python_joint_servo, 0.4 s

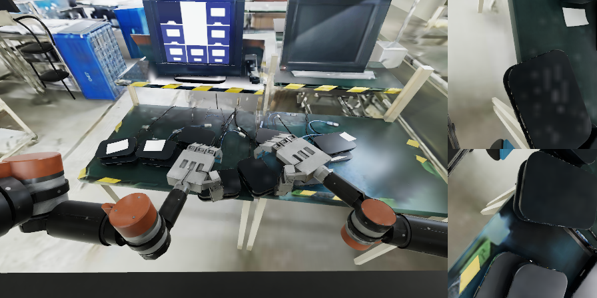R joints 136 -67 7 100 -38 -44 -94, 509 -175 122, 0 0 -100, -100 3 0, 124, tips -101 -39 148, -153 -186 136, -123 -202 135, -95 -221 132. L joints -144 -101 0 92 29 -85 100, 491 47 112, 0 0 -100, 97 26 0, 123, tips -104 42 146, -146 188 137, -114 201 137, -84 215 135. Torso joints 515. Base. Head 0 47. Camera 129 -1 679, 68 1 -73, 0 -100 -1
right.servo_j([2.373, -1.165, 0.128, 1.741, -0.657, -0.761, -1.646])
right.gripper.move(0.124)
right.move_thumb(-0.101, -0.039, 0.148)
right.move_index(-0.153, -0.186, 0.136)
right.move_middle(-0.123, -0.202, 0.135)
right.move_ring(-0.095, -0.221, 0.132)
left.servo_j([-2.515, -1.754, -0.001, 1.600, 0.500, -1.483, 1.745])
left.gripper.move(0.123)
left.move_thumb(-0.104, 0.042, 0.146)
left.move_index(-0.146, 0.188, 0.137)
left.move_middle(-0.114, 0.201, 0.137)
left.move_ring(-0.084, 0.215, 0.135)
torso.move(0.515)
base.move(0.000, 0.000, 0.000)
head.move(0.001, 0.820)

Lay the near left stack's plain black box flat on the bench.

right.gripper.move(0.126)
right.move_middle(-0.122, -0.201, 0.135)
left.gripper.move(0.125)
left.move_index(-0.145, 0.187, 0.137)
left.move_ring(-0.083, 0.215, 0.136)
base.move(0.019, -0.006, 0.006)
